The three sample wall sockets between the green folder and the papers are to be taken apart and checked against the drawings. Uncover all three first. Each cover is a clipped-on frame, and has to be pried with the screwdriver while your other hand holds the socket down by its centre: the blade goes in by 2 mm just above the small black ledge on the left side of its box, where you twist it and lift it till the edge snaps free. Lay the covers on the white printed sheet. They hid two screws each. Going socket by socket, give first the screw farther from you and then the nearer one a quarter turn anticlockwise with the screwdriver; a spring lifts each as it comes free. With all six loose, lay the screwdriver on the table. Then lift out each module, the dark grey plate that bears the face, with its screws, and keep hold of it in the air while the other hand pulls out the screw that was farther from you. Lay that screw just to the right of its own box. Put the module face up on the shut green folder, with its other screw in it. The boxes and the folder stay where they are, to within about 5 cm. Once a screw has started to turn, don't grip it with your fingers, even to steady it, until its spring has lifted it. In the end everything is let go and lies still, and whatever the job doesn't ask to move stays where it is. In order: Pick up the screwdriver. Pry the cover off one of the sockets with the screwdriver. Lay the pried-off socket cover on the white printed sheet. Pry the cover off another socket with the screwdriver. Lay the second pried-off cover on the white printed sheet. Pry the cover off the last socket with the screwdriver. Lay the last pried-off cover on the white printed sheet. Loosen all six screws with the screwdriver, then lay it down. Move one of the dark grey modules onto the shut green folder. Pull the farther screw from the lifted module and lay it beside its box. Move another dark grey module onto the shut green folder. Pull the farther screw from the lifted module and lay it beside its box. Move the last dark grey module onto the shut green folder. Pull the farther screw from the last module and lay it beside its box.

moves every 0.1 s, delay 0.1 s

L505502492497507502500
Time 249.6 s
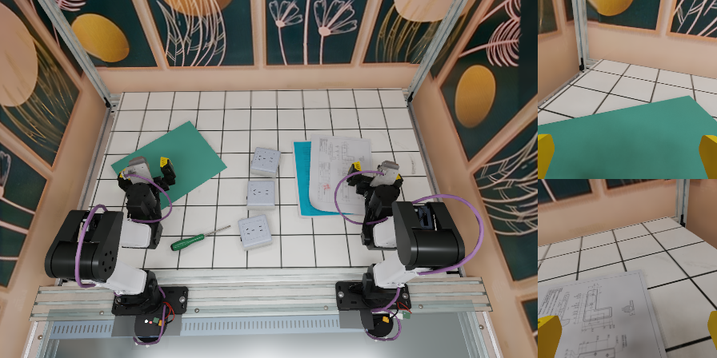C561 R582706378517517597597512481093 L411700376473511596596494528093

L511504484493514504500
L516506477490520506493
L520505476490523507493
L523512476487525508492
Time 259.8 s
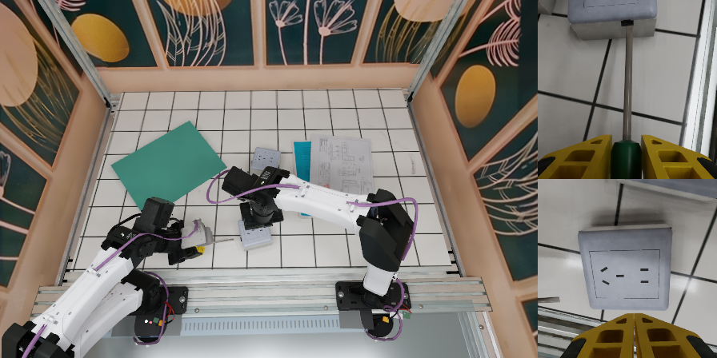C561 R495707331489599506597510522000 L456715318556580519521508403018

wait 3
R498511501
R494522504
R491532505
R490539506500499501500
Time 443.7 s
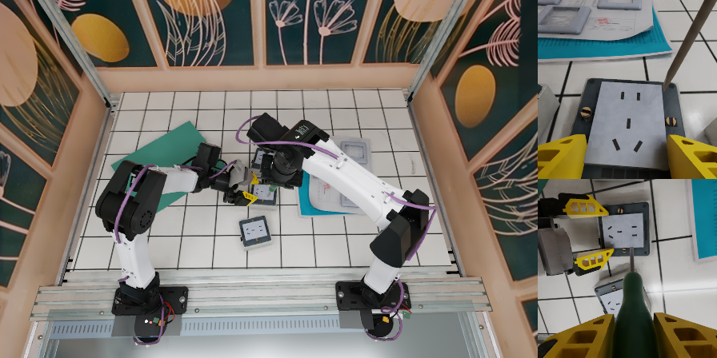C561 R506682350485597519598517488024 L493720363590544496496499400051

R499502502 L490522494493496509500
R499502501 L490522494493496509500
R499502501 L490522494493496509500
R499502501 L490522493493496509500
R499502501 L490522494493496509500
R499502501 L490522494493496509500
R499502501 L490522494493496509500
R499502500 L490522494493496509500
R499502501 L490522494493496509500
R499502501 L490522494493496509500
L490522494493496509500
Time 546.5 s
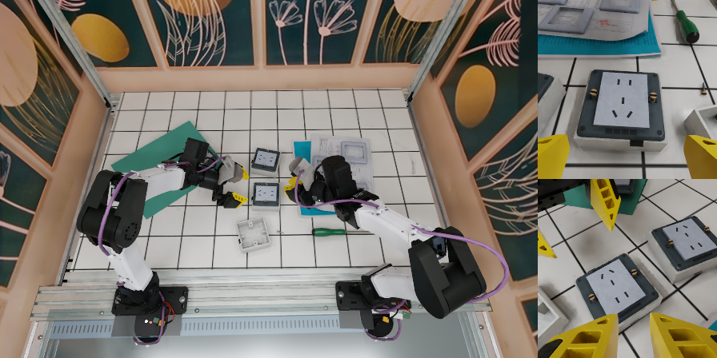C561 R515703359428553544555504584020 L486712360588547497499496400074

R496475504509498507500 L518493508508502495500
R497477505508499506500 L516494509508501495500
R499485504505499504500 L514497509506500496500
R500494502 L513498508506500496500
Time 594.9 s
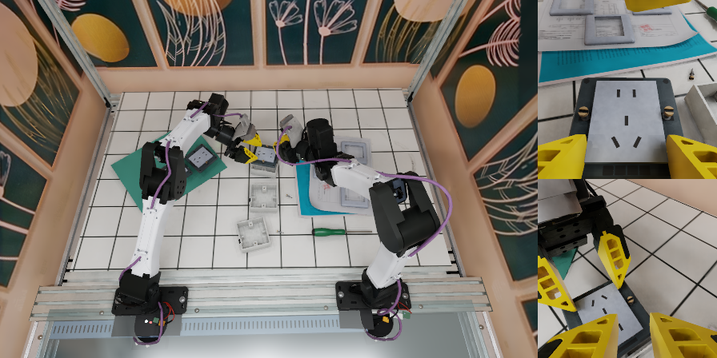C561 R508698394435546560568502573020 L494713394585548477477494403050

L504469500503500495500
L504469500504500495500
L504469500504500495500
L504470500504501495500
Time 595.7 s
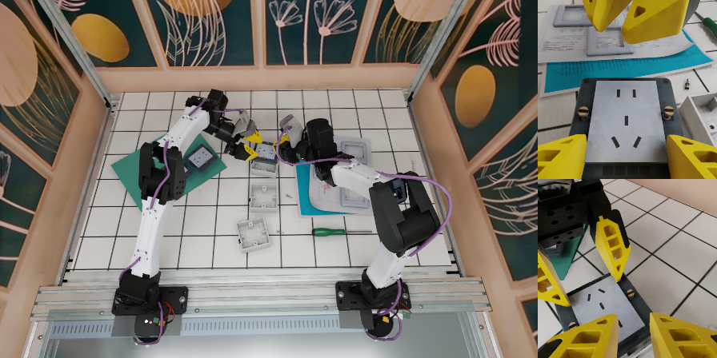C561 R508698394435546560568502573020 L494707394586546478477496403050

L501498500
L500502500
L500505500
L500505500
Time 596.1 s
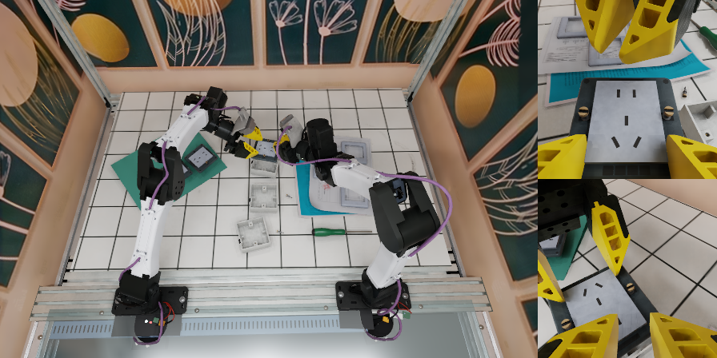C561 R508698394435546560568502573020 L495704394587544478477497403050

L500505500
L500504501
L500502502
L500501502
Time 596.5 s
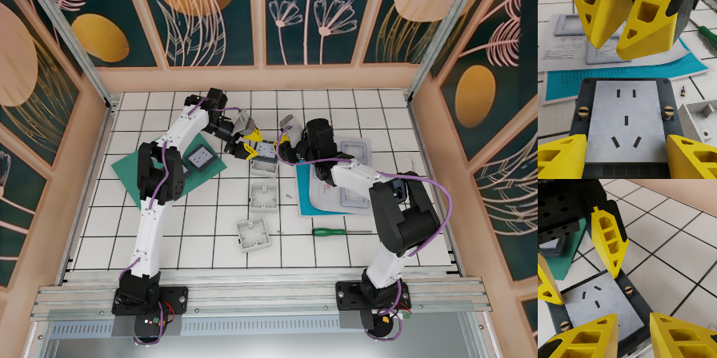C561 R508698394435546560568502573020 L494705394587544477477496403050

L500501502
hold
hold
hold
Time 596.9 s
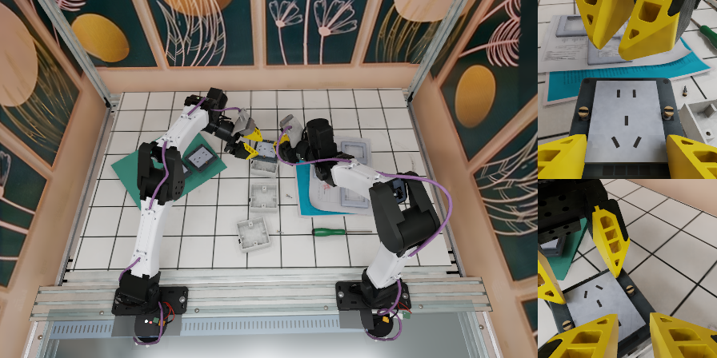C561 R508698394435546560568502573020 L495705394587544478477497403050

hold
R494504505500500501500
R489508510500499502500
R484509514501499503500
R482500517504499505500
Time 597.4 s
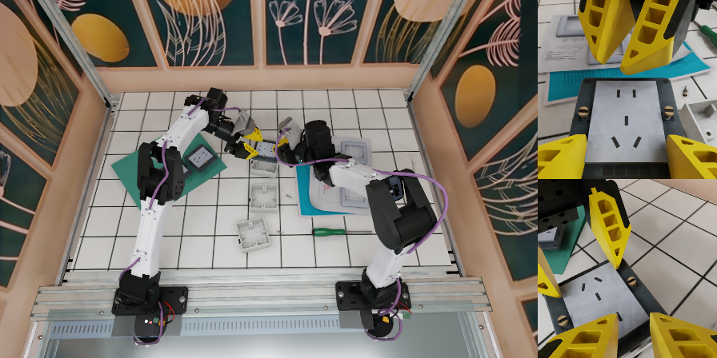C561 R508704394435549558568504573020 L494705394587545478477497403050

R482487519507499506500
R484488517506499505500 L501498500
R486489515505499505500 L501498500
R487491514505499504500 L501498500
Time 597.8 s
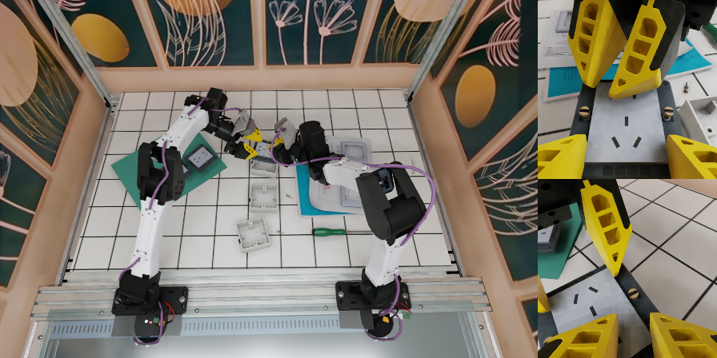C561 R504706397434547558568505573020 L494706394586546478477497403050

R488492512504499503500 L501498500
R488494511503499503500
R488496510503499502500
R489497509502499502500
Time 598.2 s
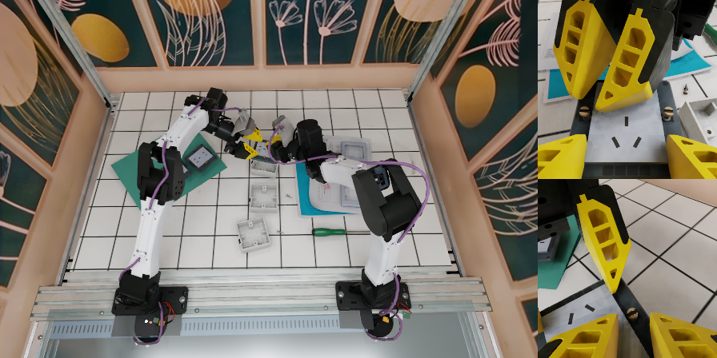C561 R502705400433545559568505573020 L494706394587545478477497403050

R491498507
R493498506
R495498504
R495498504
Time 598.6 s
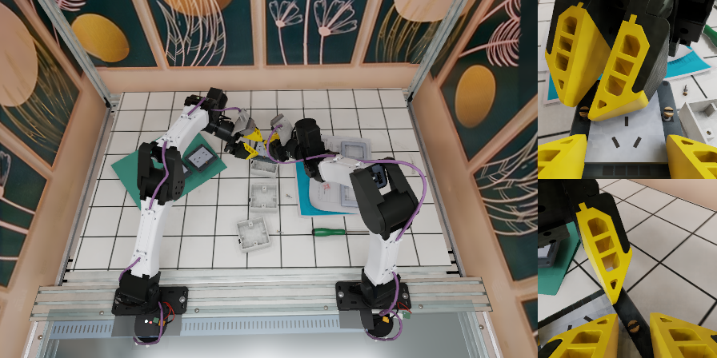C561 R501705401432544559568505574020 L494705394587545478477497403050

R495499504
R495498504
R496499503
R497499502
hold
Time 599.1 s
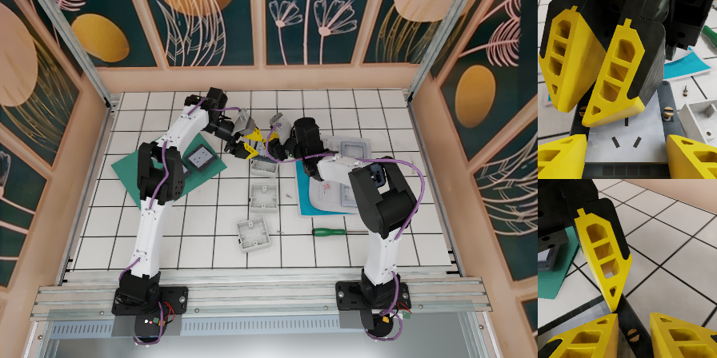C561 R500705402432543560567504574020 L495705394587544478477497403050

hold
L500502499
L500502499
L500502499
L499502500
L500502499
hold
L500502499
L499502500
L499502500
L500502499
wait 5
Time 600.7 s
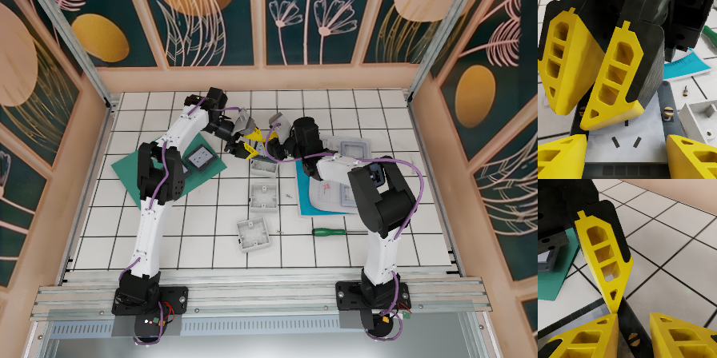C561 R500705402432543559567504574020 L495705394587544478477497403050

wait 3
R502499499
R503499499
R503499499
R503499499
R503499499501501500495
R503499499501501500495
R503499499500501500494
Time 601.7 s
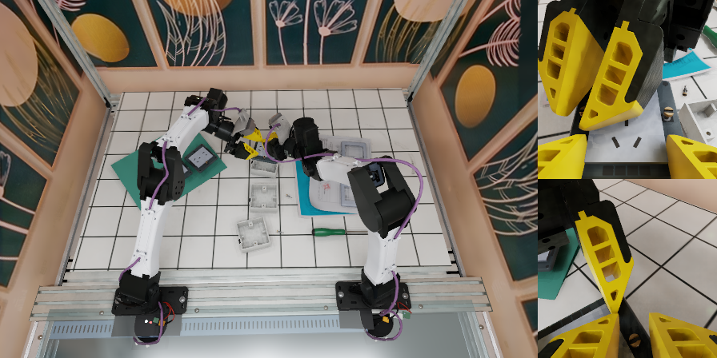C561 R500705402432543559567505574017 L495706394587544478477497403050

R502499499500500500494
R502499499500500500495
R502498499501500500495
R502499499501500500495
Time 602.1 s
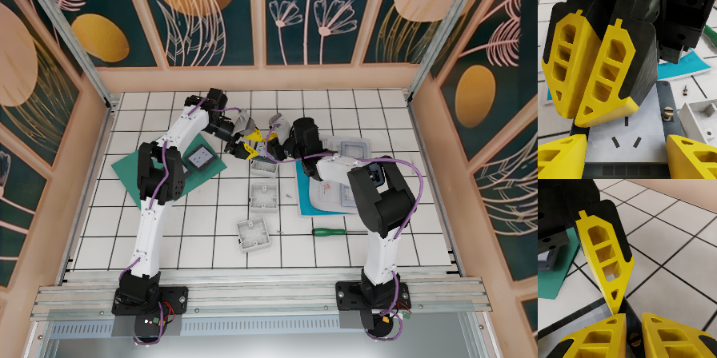C561 R500705402432543559567505574009 L495706394587544478477497403050

R502498499501500500495
R501498499500500500495
R501498499500500500495
R501498499
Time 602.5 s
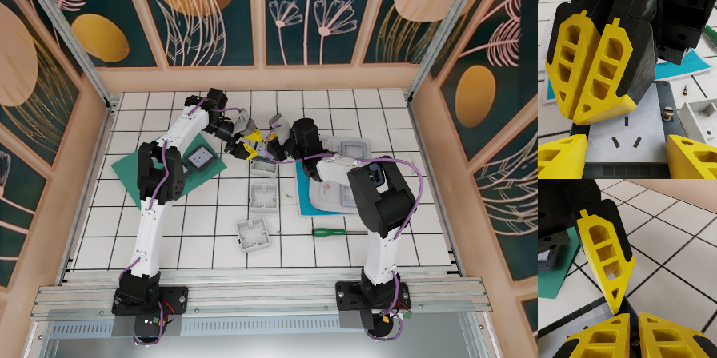C561 R500706401432543559567504574006 L495706394587545478477497403050

R501498499500500500507
R500498499
R500494500 L499498501
R500490500 L499498501
R501487500 L499498501
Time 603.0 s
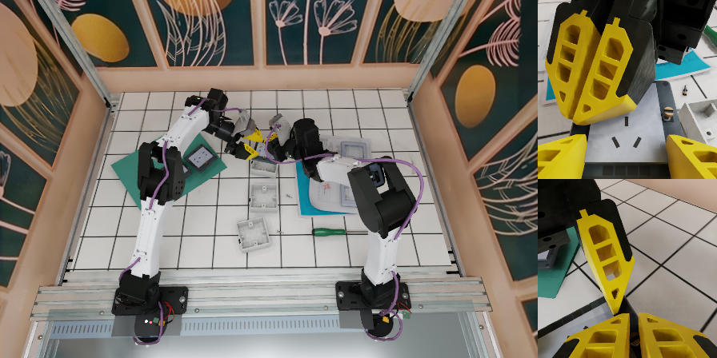C561 R500705401432543559567504574006 L495706394587544477476497403050

R500483500
R499477501
R498470502 L498500502
R497471503 L498501503
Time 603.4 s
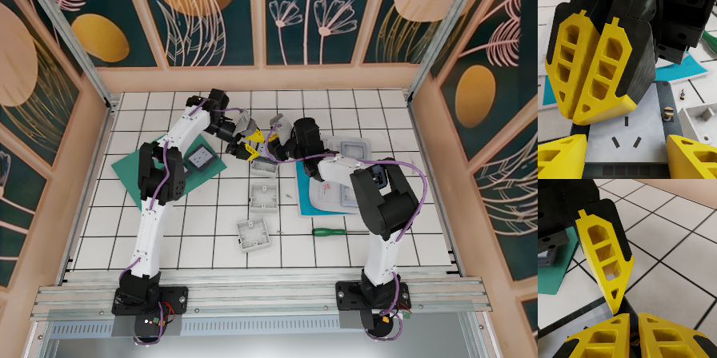C561 R501705400434546559568505573006 L496705393587543476476496403050

R495472504503499502500 L497501504
R494474505504498503500 L496503505502499503500
R494475505504498503500 L496504505502499503500
R495475505505498503500 L496504504502499503500
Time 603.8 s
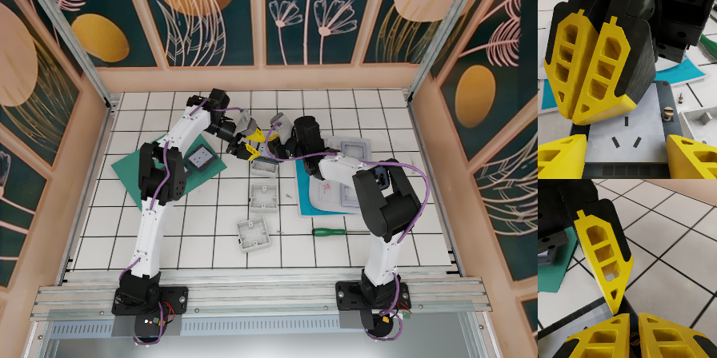C561 R502704400434547559569505572006 L496704393587542476475496403050

R495476504504498503500 L496505503
R495478504504498503500 L496506503
R495480503504498503500 L496505503
R496487503503499502500 L498503501
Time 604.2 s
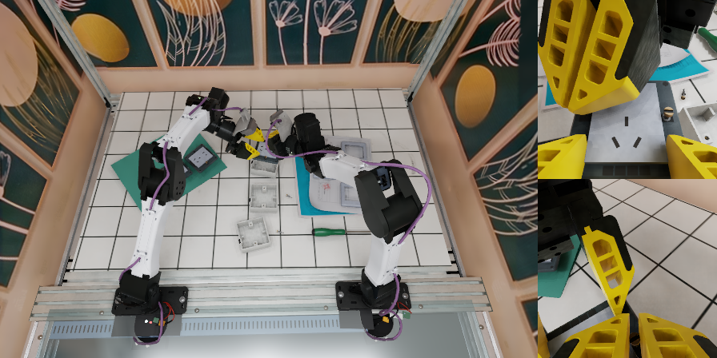C561 R501700401433546559568505573006 L495705394586545478476497403050

R498496502 L503500497
R499502502 L508499494499502497500
R500503502 L507498494499502497500
R500503502 L507499494498502497500
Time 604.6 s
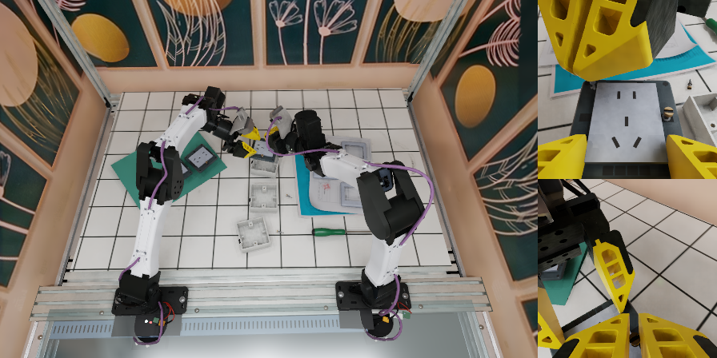C561 R500697401432544559567505574006 L493706396586547480478499402050

R500503502 L506499494498502498500
R500503502 L505499494498502498500
R500503502 L503499496498501498500
R501503502 L500500497
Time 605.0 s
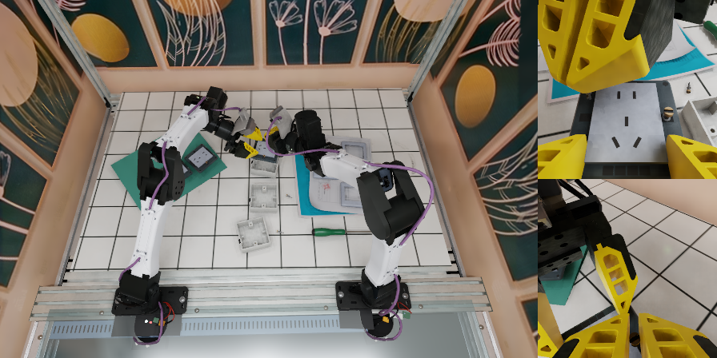C561 R500697401432544559567505574006 L495705395586546479477499403050

R500503502 L499501498
R500502502 L499502498
R500502502 L498502499
R501502502 L498502499
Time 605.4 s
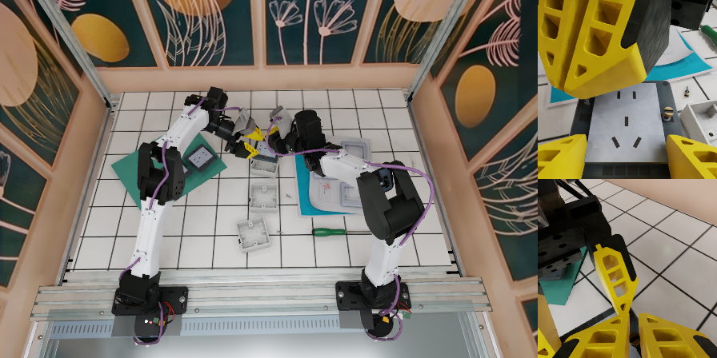C561 R500697401432544559567505574006 L495705394587544478476498403050

R500502502 L498501500
R500502502 L499501499
R500502502
R500502501
R498503501
R497503501
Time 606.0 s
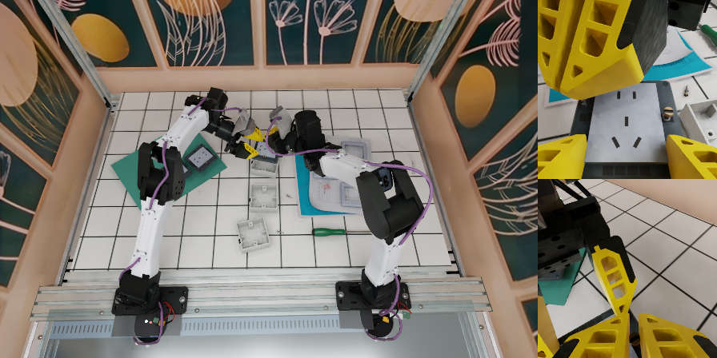C561 R500697401432543559567505574006 L495705394587544478476498403050

R498499501501499501500
R499493501
R499488500503500501500
R500487500503500501500
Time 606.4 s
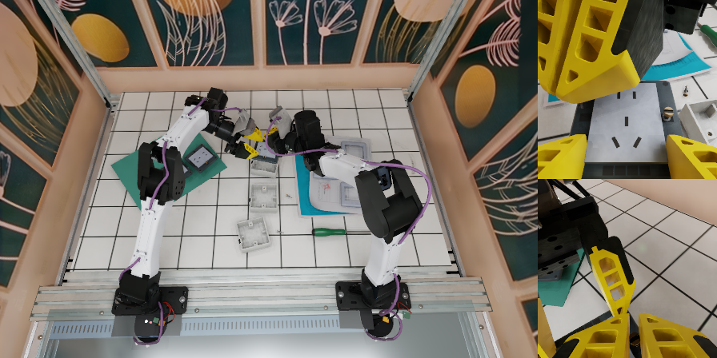C561 R500698402432543559567505574006 L495705394587544478476498403050

R501489499
R500490498
R500490498
R500490498
R500490498
R500490498
R500490498
R500490498
R500491498
R500492498
R500495499
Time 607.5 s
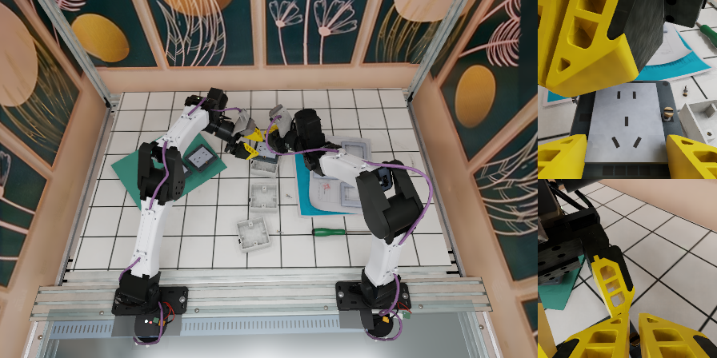C561 R500696402432542560567504574006 L495705394587544478476497403050

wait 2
R500502499
R500502499
R500502499
R500502499
R500502499
R500502499
R500502499
R500502499
R500502499
R500502499
R500502499
R500502500
R499503500
R497505501
R497500501
R498495501501500501500
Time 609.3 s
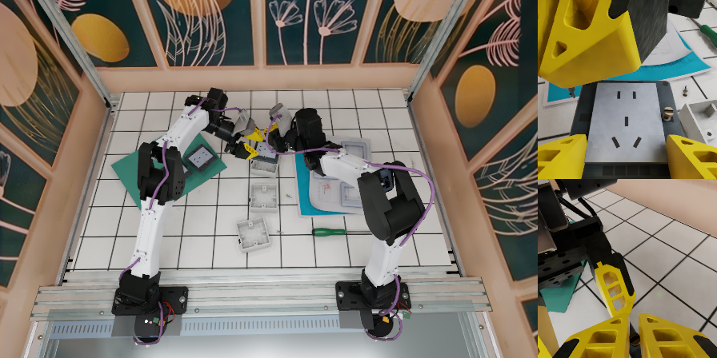C561 R499694402431541560567504574006 L495705394587544478476497403050

R499493502
R500490502502500501500
R500490502
R500490502
R500491502
R500492502
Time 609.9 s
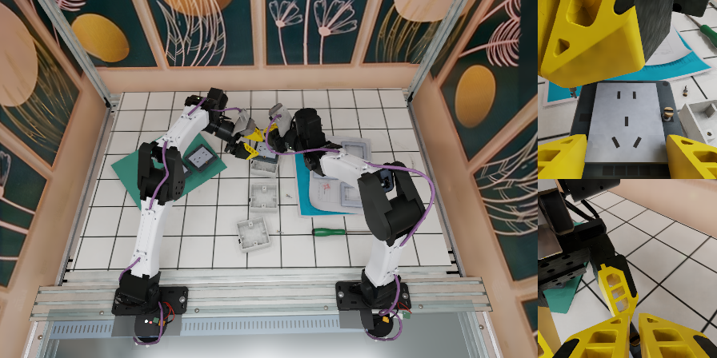C561 R499694401431540560567503574006 L495705394587544478476497403050

R500493502
R500494503
R500495503
R500496502
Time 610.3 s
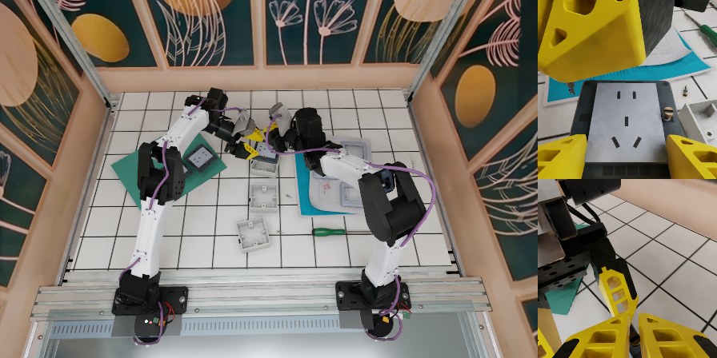C561 R499693401431540561567503574006 L495705394587544478476497403050

R500498502
hold
hold
hold
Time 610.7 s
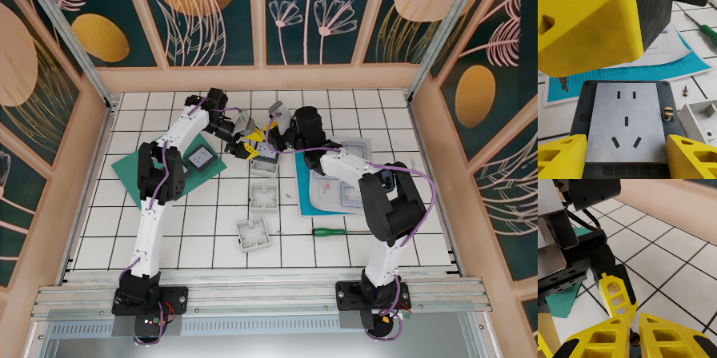C561 R499692402431539561567503574006 L495705394587544478476497403050

hold
hold
R511504491496500496500 L486500496500496500500
R521506483493500493500 L472501491501492500500
R530508474490500490500 L461498491504489500500
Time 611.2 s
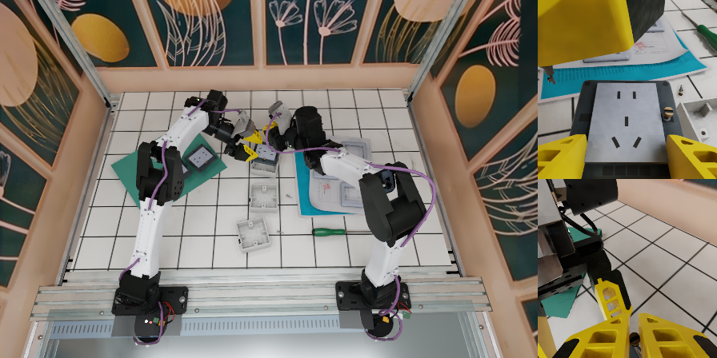C561 R499691401431539561567502575006 L493707391586544476477493403050

R527513478490500491500 L470491506509491498500
R523531481486500488500 L471490511512490498500
R518549483482499486500 L471497506511490498500
R518556484479499484500 L464502497507488499500
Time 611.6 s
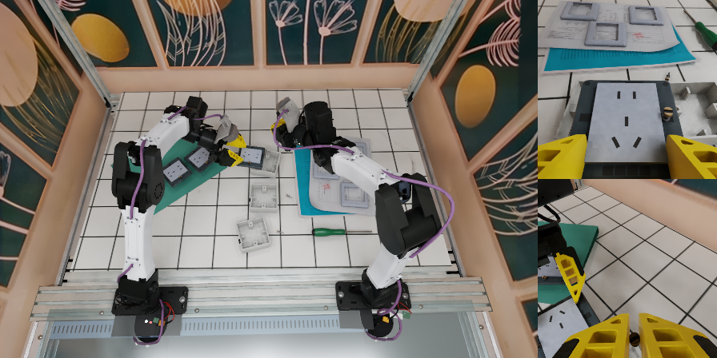C561 R506686398434544561567499574006 L481705387588545486488493401050

R516545489483500487500 L474498505508491499500
R515543493484501487500 L471496508510491499500
R514546495483501486500 L469497505510490499500
R515553496481501484500 L462500497508489500500
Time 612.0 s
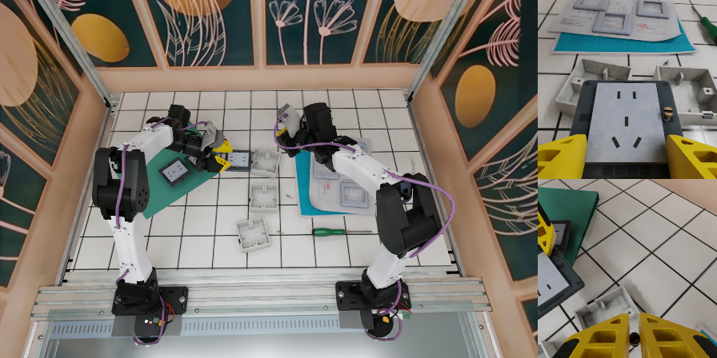C561 R508692395438556555566500575006 L472705383589545496498494400050

R514550496483501486500 L471498503508491500500
R516552494482501485500 L470497506509491500500
R517551493482501484500 L469499503508491500500
R517553494481501483500 L462501497507489501500
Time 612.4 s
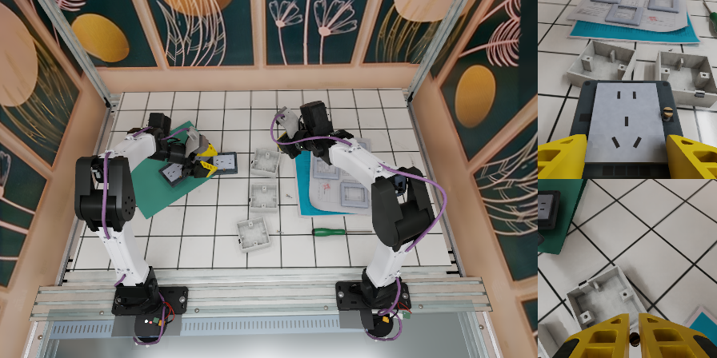C561 R510698395444567549566500575006 L461705380589545506509496401050

R516548493483502486500 L470499501507491501500
R517550491482502485500 L469498502508492501500
R518551490481502484500 L467499500508492501500
R518553492480501483500 L461501495507490501500
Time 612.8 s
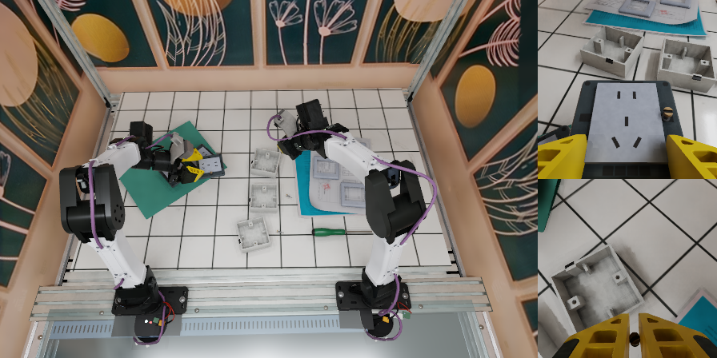C561 R512704396452576543566500575006 L451705377587546516520496402050

R517548489482501486500 L469500499508492501500
R515551487481501485500 L470499499509493501500
R513553487481501484500 L468499498509493501500
R510556491480501483500 L461501494508491501500
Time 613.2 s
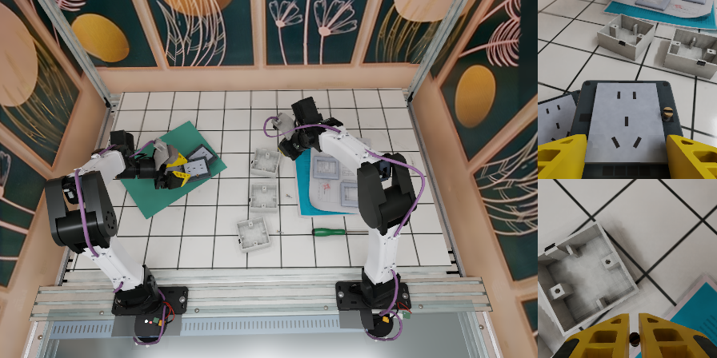C561 R514711397460584536566499575006 L440705373585546527531497405050

R510551487482501485500 L468499497508493501500
R511547483484501488500 L470498495507494501500
R509542480486500490500 L470499492506494501500
R506541482488500492500 L463500488505492500500
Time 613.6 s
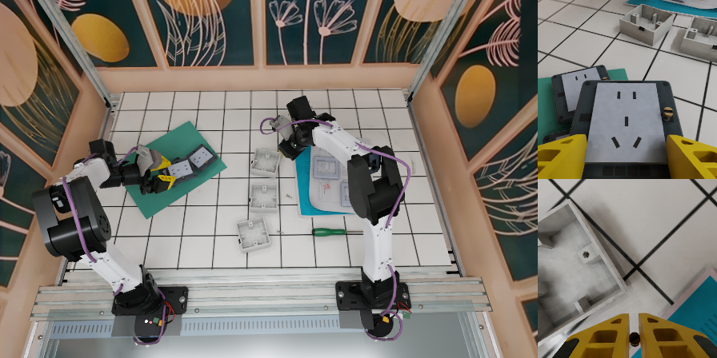C561 R516718399468590530567499574006 L428705372580546538541502409050

R505539483488500493500 L471500490504494499500
R505535483489500493500 L473499490504494499500
R505531484490500494500 L472499488504494499500
R505530484490500494500 L466499485504491498500
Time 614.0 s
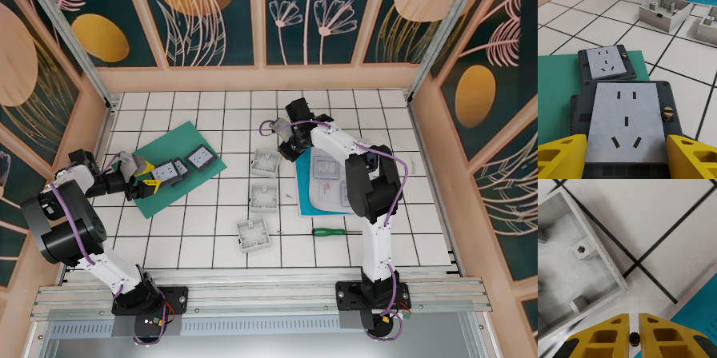C561 R516720399469591529567499574006 L417706368575546547550505414050

R504530484490500495500 L474498489503494498500
R504530484490500495514 L479507490503495498500
R504527484490500495511 L482514492504496498500
R505518487493500496506 L482518493503496498500
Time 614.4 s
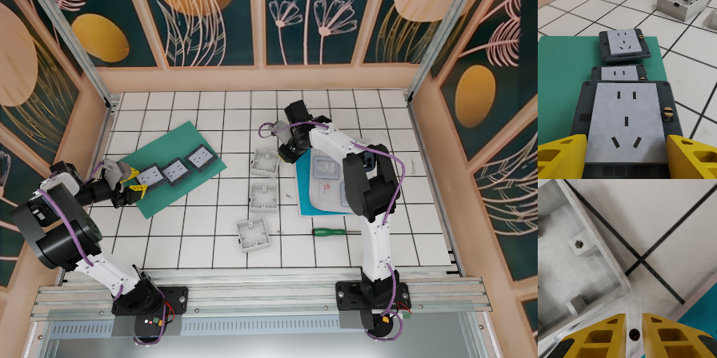C561 R516724397471592526567500574013 L407706365570546554559506419050

R504509492496500498500 L486523496503497498500
R503503496 L494526501503500498500
R502502497 L498527503503502498500
R502502498 L497524505504501499500
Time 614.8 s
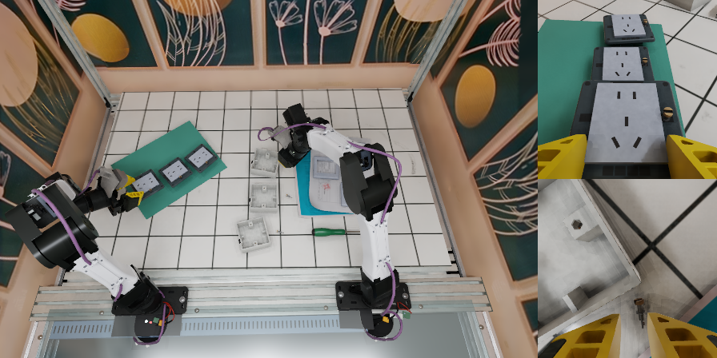C561 R517727395473594522567502574017 L404711362568546556562505421050

R501502498 L497520506505501499500
L497518505505501499500
L497517505504501499500
L498517505504501499500
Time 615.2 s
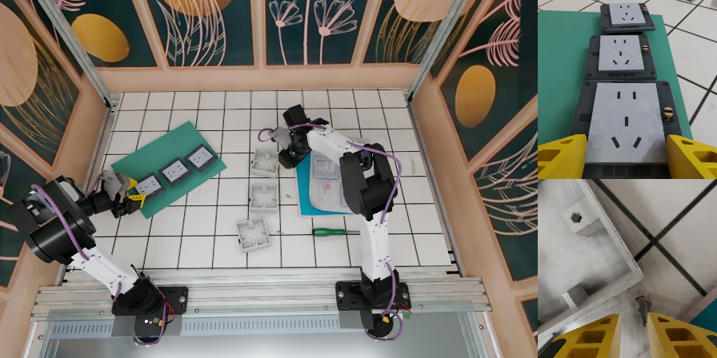C561 R517728395474594521567502574017 L404716362569546556561505421050

L498516504504500498500
L498515504504500498500
L498512504503500498500
L498509504503500498500
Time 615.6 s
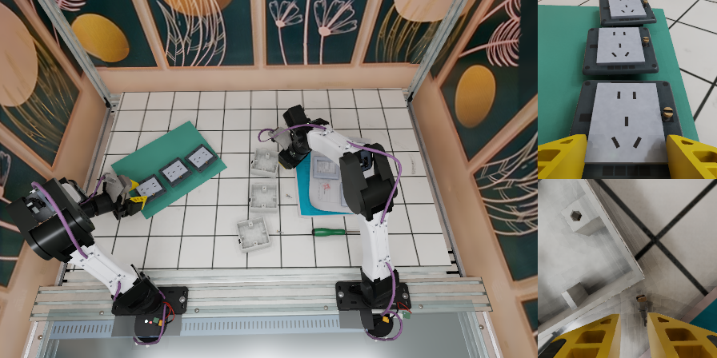C561 R517728395474594521567502574017 L404719362568546556561506421050

L498507504503500498516
L499506503503500498516
L499506503502500497511
L499506502
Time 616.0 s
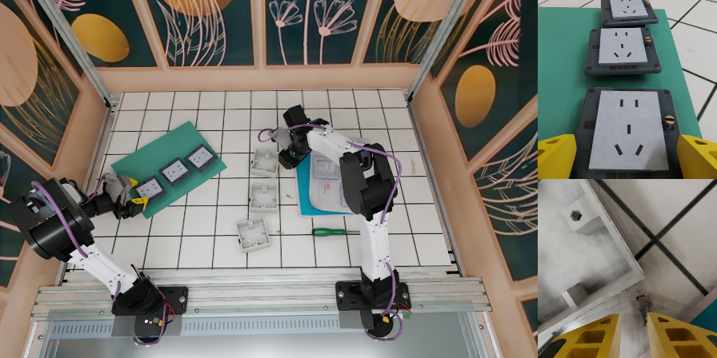C561 R517728395474594521567502574017 L404719363568545557561507421065

L499506502
L498506502
L498506501
L498505501
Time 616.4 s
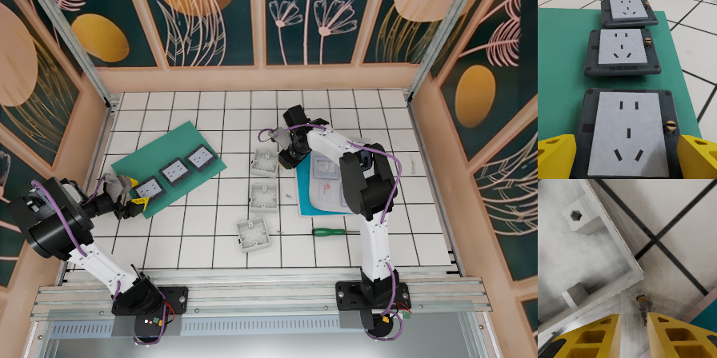C561 R517728395474594521567502574017 L404720362569544557561505421065

L498502502
L499500502
hold
hold
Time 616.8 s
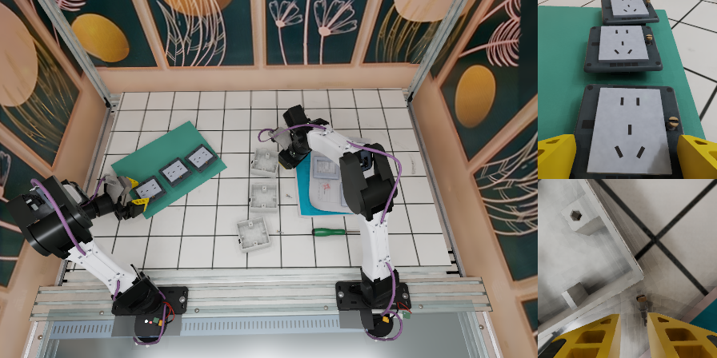C561 R517728395474594521567502574017 L403720363569543558561506421065

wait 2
R501484500 L500488500
R501470500 L499477500
R501453500500500500524 L496462497
R501434503503500501524 L493449493
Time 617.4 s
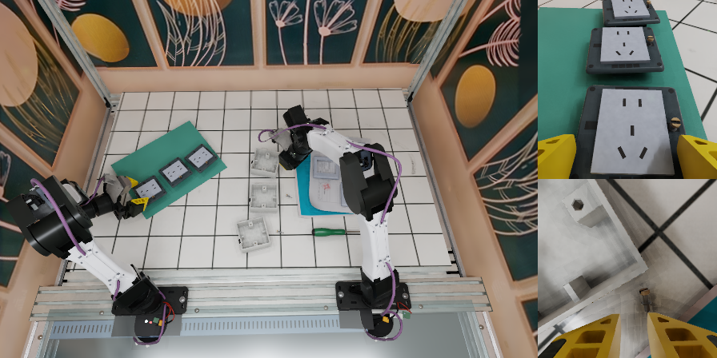C561 R518727393475595518567503574022 L403719363569543558561507421065

R501424502504500502539 L491440487
R504423498503500501526 L492439482
R504445496502500501514 L499456482497501498500
R505467495 L506473484496502497500
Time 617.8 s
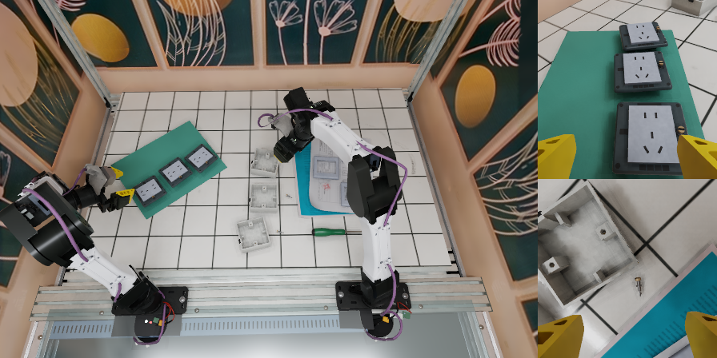C561 R517709395474594521567502574065 L397704363567543560562512422065

R505485494 L511485487495502497500
R503489498 L509489491496501498500
R502488501 L506489493497501499500
R501487503 L505489494
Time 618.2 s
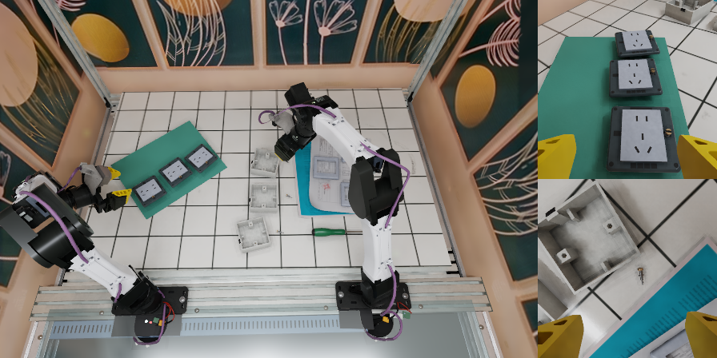C561 R518706393475595519567503574065 L398702361569542559561508422065

R501487504 L505490495
R501487505503500501500 L503493497
R500489504503500501500 L502498498
R500493502
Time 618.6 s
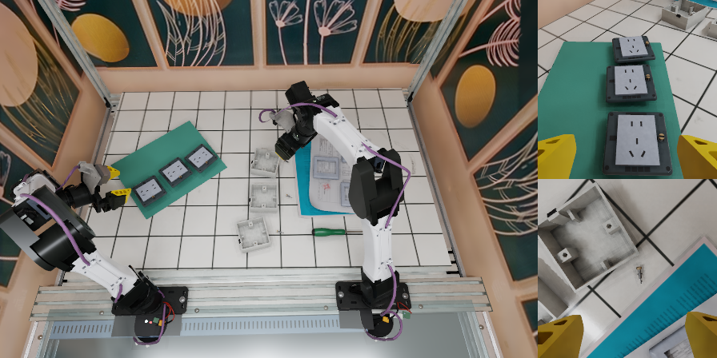C561 R518704393474594520567502574065 L399698360569542558561508421065

R499497501 L500503499
L500503500
L500502500
R500502500
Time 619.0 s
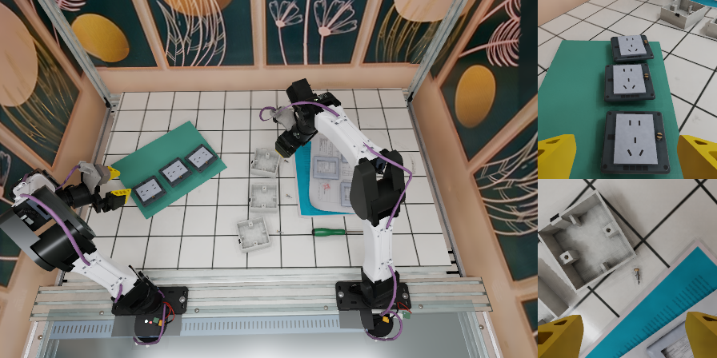C561 R518702394474594521567502574065 L399699359569543558561507421065

R500502500
R500502500
R500502500
R500502500
